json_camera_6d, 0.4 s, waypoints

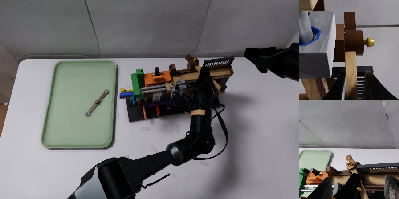R 252 -109 554, -47 -42 78, 87 -7 49, 50. L 164 -83 726, 14 -91 39, -1 -40 -92, 18. Camera 864, 0 -41 -91
{"right": {"position": [0.252, -0.109, 0.554], "rotation": [0.153, -0.906, -0.394, 0.867, -0.068, 0.493], "gripper": 0.050}, "left": {"position": [0.164, -0.083, 0.726], "rotation": [-0.989, -0.129, 0.065, -0.008, -0.400, -0.916], "gripper": 0.018}}

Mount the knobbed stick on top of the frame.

{"right": {"position": [0.252, -0.109, 0.554], "rotation": [0.151, -0.906, -0.394, 0.867, -0.070, 0.493], "gripper": 0.051}, "left": {"position": [0.160, -0.070, 0.725], "rotation": [-0.991, -0.125, 0.057, -0.002, -0.402, -0.915], "gripper": 0.017}}
